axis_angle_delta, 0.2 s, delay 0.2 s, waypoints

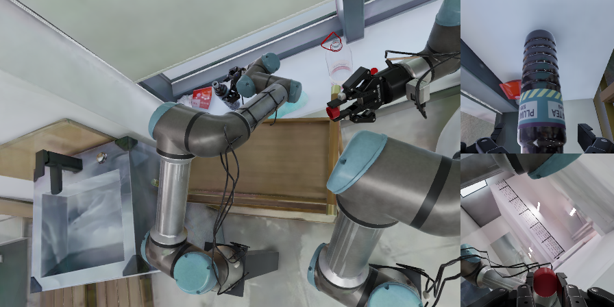R 420 -127 644, -52 81 27, 60 12 79, 30. L 723 385 170, -5 84 -55, -100 -6 0, 87. Camera 139 -187 1347, 23 39 -89, 11 -92 -37

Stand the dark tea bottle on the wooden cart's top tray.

right position: 0.0 0.0 0.0; rotation: -0.62 -0.78 0.07 0.3; gripper: 0.0
left position: 0.0 0.6 -0.3; rotation: 0.29 0.88 0.37 0.2; gripper: 8.8
